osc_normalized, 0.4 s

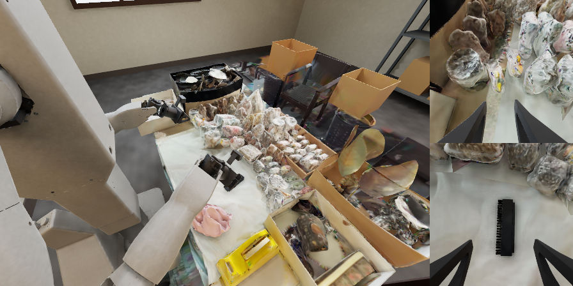R 523 -166 84, 52 18 -83, 32 -95 0, 76. L 460 257 126, 76 14 -64, 18 -98 1, 35. Camera 298 -517 721, 28 64 -72, 92 -40 0

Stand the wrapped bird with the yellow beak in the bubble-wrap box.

[0.020, -0.009, -0.045, 0.005, -0.001, -0.012, -0.69, 0.015, 0.006, -0.046, 0.002, -0.001, 0.035, 0.23]
